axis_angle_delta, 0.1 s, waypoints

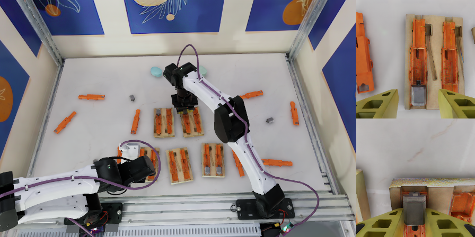R 409 -35 32, 1 -3 -100, 12 -99 3, 19. L 142 154 72, 51 -9 -86, -4 -100 8, 35. Camera -178 -4 954, 51 0 -86, -3 -100 -2

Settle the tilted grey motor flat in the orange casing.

right position: -0.2 -0.1 4.2; rotation: 0.20 -0.97 -0.15 12.6; gripper: 0.5
left position: 1.5 6.1 2.1; rotation: 0.83 0.36 -0.43 5.0; gripper: 3.6
